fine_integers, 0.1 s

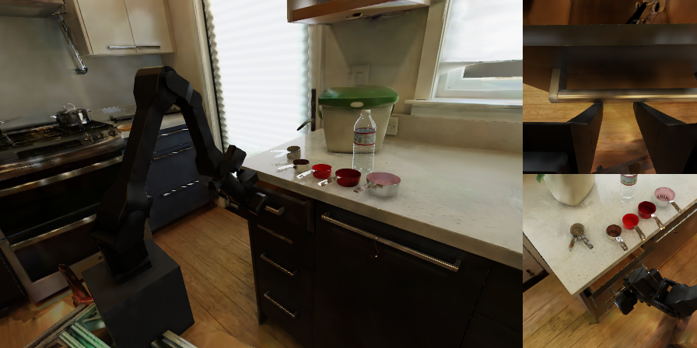R 412 78 -89, 59 -1 -80, -1 -100 0, 36. Camera -79 -473 351, 64 66 -40, 69 -72 -7
41166,7822,-8866,29762,-199,9789,3554

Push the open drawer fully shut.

44627,7857,-8635,29423,-197,10789,3649
